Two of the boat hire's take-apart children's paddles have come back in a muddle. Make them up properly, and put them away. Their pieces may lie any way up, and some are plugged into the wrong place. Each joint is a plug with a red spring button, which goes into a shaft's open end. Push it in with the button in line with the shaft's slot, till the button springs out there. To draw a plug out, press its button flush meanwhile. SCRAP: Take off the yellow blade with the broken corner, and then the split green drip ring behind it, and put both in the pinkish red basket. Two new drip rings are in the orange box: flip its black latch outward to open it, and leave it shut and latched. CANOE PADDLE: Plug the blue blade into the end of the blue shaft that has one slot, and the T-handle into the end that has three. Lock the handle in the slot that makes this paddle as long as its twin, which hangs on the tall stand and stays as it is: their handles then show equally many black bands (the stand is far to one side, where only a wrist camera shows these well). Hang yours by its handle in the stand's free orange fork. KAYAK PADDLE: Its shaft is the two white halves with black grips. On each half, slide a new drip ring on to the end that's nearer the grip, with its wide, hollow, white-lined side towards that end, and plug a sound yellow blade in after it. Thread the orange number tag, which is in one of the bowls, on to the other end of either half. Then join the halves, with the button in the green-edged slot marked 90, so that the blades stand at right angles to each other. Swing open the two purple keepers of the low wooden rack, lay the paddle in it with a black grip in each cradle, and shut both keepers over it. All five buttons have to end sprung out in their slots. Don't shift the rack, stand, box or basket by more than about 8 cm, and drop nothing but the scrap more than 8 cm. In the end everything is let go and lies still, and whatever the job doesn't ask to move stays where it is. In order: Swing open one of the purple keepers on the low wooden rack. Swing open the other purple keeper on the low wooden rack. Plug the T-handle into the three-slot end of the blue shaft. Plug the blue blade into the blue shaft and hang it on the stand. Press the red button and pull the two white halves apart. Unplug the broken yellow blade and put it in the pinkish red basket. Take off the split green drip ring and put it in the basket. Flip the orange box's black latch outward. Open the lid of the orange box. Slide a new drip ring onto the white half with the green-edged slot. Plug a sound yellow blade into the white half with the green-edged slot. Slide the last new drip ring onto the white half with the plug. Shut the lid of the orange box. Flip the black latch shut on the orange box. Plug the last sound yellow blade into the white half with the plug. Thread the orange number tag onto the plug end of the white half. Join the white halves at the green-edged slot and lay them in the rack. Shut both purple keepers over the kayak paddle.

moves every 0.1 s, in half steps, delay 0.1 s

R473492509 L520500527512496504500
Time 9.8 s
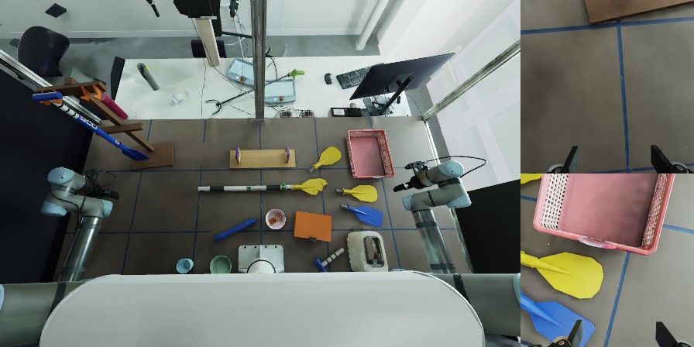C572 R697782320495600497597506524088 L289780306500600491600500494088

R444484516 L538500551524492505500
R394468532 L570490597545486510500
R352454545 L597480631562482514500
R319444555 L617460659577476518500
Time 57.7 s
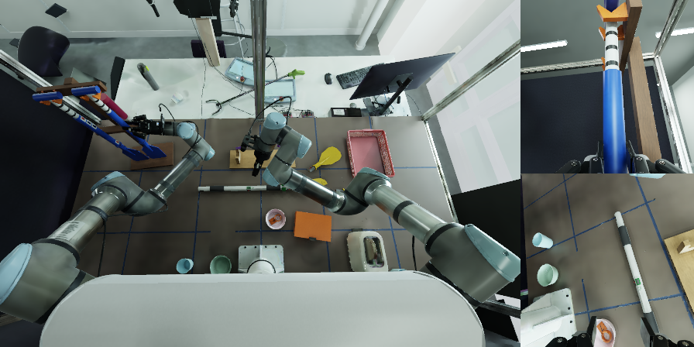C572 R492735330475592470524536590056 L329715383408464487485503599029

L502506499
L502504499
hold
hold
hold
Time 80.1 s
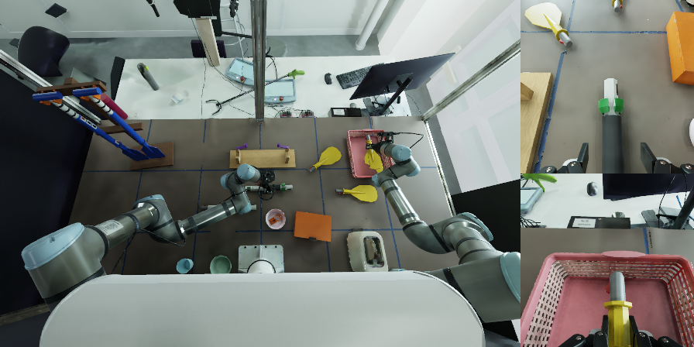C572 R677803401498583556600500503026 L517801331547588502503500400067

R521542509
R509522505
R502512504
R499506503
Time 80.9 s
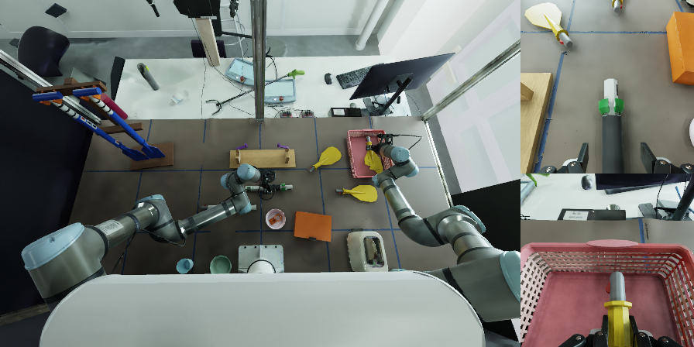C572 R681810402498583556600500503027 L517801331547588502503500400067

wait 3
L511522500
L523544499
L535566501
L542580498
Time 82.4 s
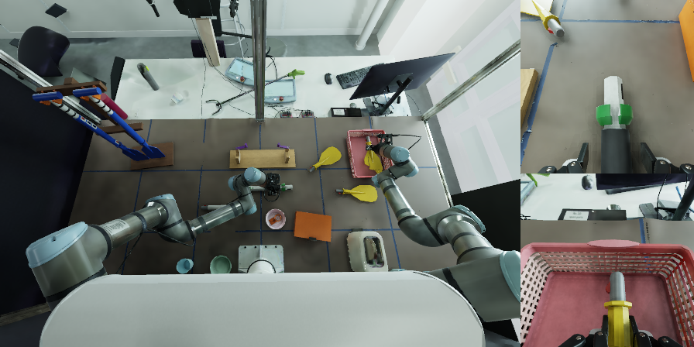C572 R681810402498583556600500503026 L524816331547588501503500400059

L501502497500500500460
L498500496500500500464
L498500496500500500464
L498500496500500500464
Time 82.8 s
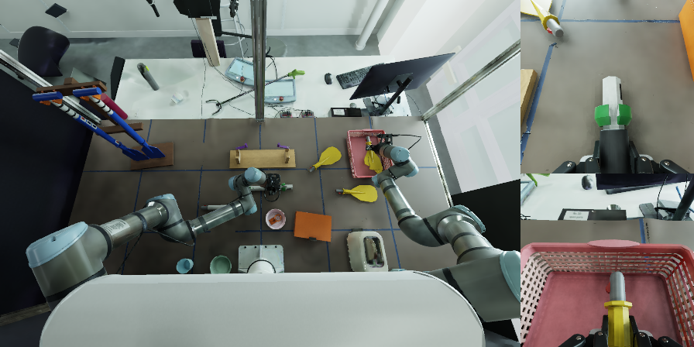C572 R681810402498583556600500503026 L525816331547588501502500400037

hold
L497502497
hold
hold
hold
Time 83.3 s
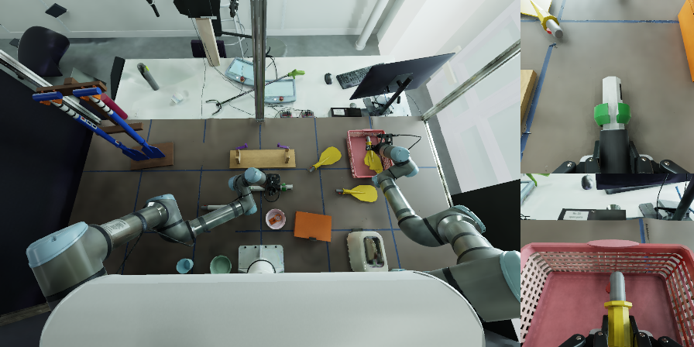C572 R681810402498583556600500503026 L525816331547588501502500400037

hold
R500500500500500500525 L492472501
R500498500500500500525 L483442501
R499498498500500500525 L464390502499500498490
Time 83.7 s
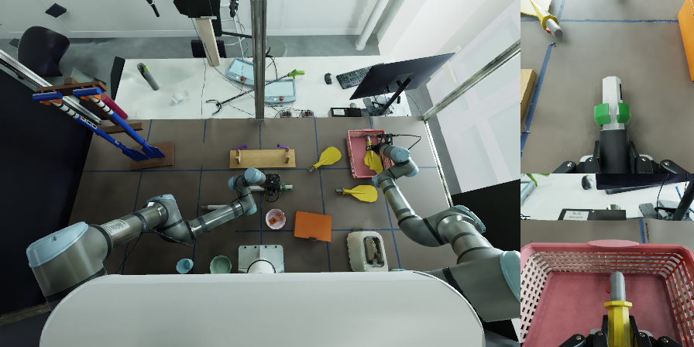C572 R681810402498583556600500503026 L524815330547588501502500400037

R499496498500500500525 L446346505500500496490
R499466498500500500522 L415322504501500487490
R501438497500500500506 L389310502502500478490
R499384498 L359316499501502465490
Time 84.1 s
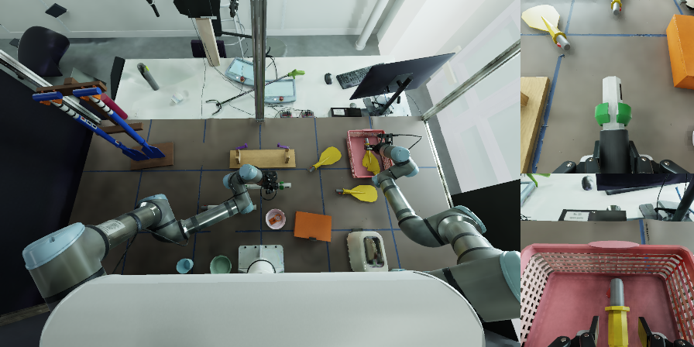C572 R681809402498583556600500503051 L519800330549587501502499400037

R497340499 L339324497501502454490
R468314485499492498500 L325334494500502448490
R437302474497484497500 L316340493501504444490
R390324452495472493500 L326356491501504445490
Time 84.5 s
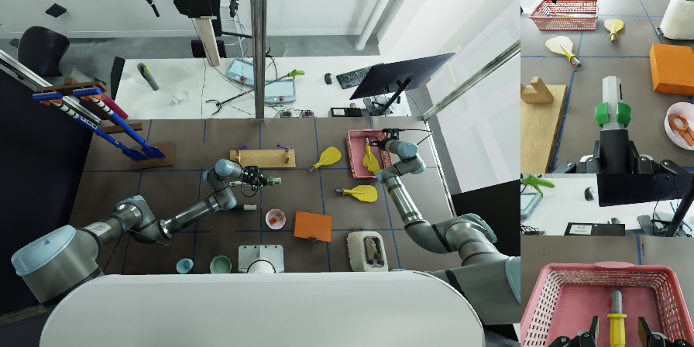C572 R680792402498583556600500504051 L501779330563578501502499400037

R353348437493462492500 L337368493501504450490
R321382422492452490500 L365394493500502459490
R301406415491448489500 L392414495502502467490
R288426410489444489500 L427442495502502478490
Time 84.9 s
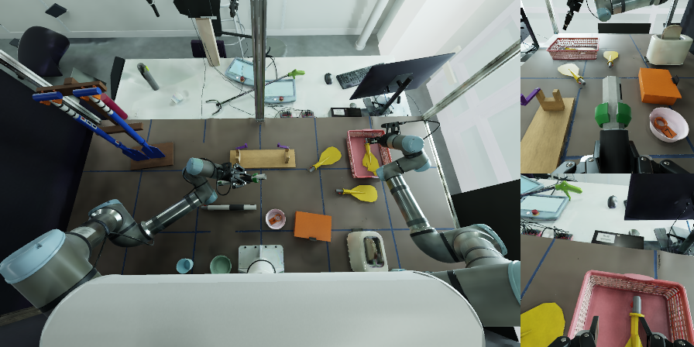C572 R664773396492584553598497518051 L482763330578563500501499400037

R282438406489442489500 L454464499501502487490
R279444405489442489500 L474480500501500493490
R277446403489442489500 L488490503
R277448403489442489500 L493496503
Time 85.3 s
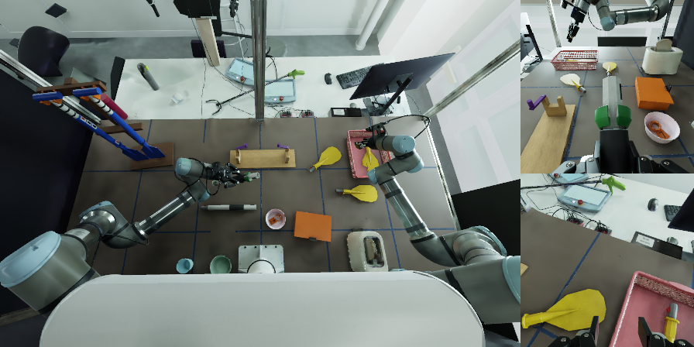C572 R635764384484587546590494544051 L475758329582557500500499400037

R277448403489442489500 L497496503
R276446406489440489500 L499496503
R276446406488440487500 L499496503
R276446406488440487500
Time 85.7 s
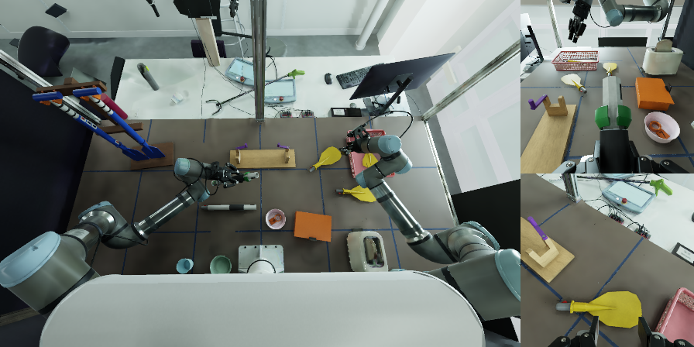C572 R609758373478590537576493564051 L474758329582557500500500400037

R275446404488440487500
R275446404489442489500
R275446404489442489500
R277446403489442489500
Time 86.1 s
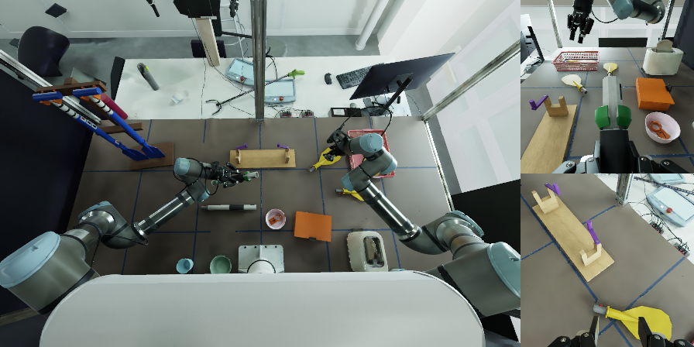C572 R582751362474593527558492581051 L474757329583556500500500400037

R277444403489440489500
R277444403489440489500
R277444403489440489500
R277446403489442489500
